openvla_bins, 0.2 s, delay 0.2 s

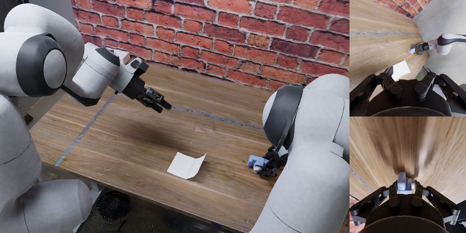R 321 179 1163, -38 42 82, -36 75 -55, 46. L -35 -26 1102, 79 55 28, 38 -8 -92, 85. Camera 981, 0 -71 -70

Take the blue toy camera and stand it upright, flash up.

128 128 128 128 128 128 18 128 128 128 128 128 128 255
